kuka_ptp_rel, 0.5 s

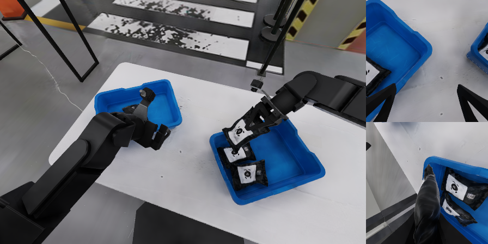R joints -43 53 66 -98 -107 -5 69, 443 -176 170, -28 62 -73, 30 -67 -68, 20. L joints 6 -29 -33 120 33 11 -67, 451 107 162, 46 -42 -78, -55 -82 12, 88. Torso joints 41. Base. Camera 217 24 600, 50 0 -87, 0 -100 0

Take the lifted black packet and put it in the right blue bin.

R: PTP_REL {A1 2.26, A2 8.69, A3 -1.20, A4 0.47, A5 -0.31, A6 6.34, A7 0.00}
R: GRIP(14.8)
L: PTP_REL {A1 2.41, A2 3.39, A3 2.13, A4 -4.08, A5 -3.26, A6 9.03, A7 -7.25}
L: GRIP(89.6)
